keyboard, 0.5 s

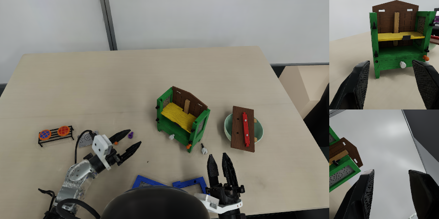R 138 468 231, -16 -44 88, 52 -80 -30, 39. L -79 546 332, 75 -9 65, 66 0 -75, 49. Camera 671, 2 78 63, 100 -2 0

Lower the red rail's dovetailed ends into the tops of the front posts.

R> d9 f6 w7 k4 e2 j6 x1
